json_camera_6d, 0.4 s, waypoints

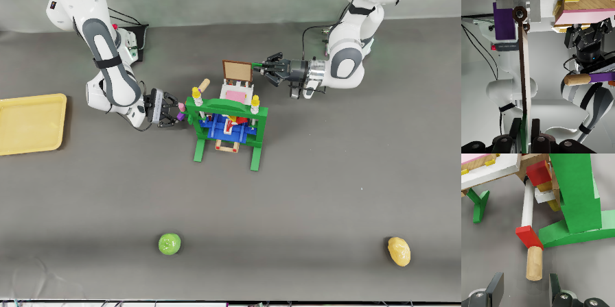R -197 -159 1115, 76 10 64, -15 99 3, 44. L 94 -306 978, -99 -12 9, -14 94 -32, 10. Camera 1061, -4 -32 -95
{"right": {"position": [-0.197, -0.159, 1.115], "rotation": [0.628, 0.119, -0.769, -0.150, 0.988, 0.030], "gripper": 0.044}, "left": {"position": [0.094, -0.306, 0.978], "rotation": [0.041, 0.326, 0.945, -0.144, 0.937, -0.317], "gripper": 0.010}}

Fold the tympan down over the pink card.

{"right": {"position": [-0.197, -0.159, 1.114], "rotation": [0.629, 0.120, -0.768, -0.150, 0.988, 0.031], "gripper": 0.044}, "left": {"position": [0.094, -0.266, 0.974], "rotation": [0.098, -0.049, 0.994, -0.144, 0.987, 0.063], "gripper": 0.011}}
